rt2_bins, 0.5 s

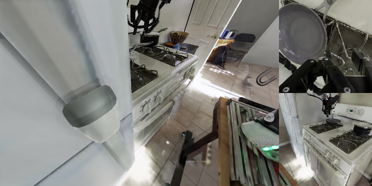R 675 9 179, 35 6 -94, -92 -14 -35, 43. Camera 373 435 276, 40 -60 -70, -82 -57 2

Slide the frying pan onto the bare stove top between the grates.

0 145 133 100 127 128 130 133
